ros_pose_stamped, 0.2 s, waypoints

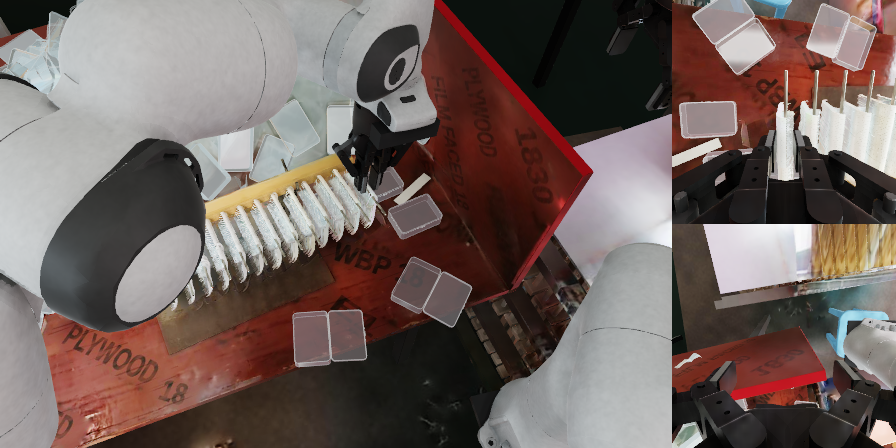R 286 -415 430, -1 1 -100, -100 -1 1, 85. L 382 -133 179, -19 13 -97, -20 97 17, 15. Camera -111 29 900, 50 -11 -86, -22 -98 0
right_pose: {position: {x: 0.2861, y: -0.4153, z: 0.4301}, orientation: {x: 0.709, y: -0.705, z: -0.007, w: 0.002}}
right_gripper: {position: 0.0849}
left_pose: {position: {x: 0.3818, y: -0.1326, z: 0.1790}, orientation: {x: 0.106, y: -0.987, z: -0.076, w: 0.089}}
left_gripper: {position: 0.0155}

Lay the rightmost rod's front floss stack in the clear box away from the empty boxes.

right_pose: {position: {x: 0.2863, y: -0.4154, z: 0.4302}, orientation: {x: 0.709, y: -0.705, z: -0.006, w: 0.002}}
left_pose: {position: {x: 0.3632, y: -0.1365, z: 0.1847}, orientation: {x: 0.105, y: -0.987, z: -0.078, w: 0.089}}
left_gripper: {position: 0.0002}
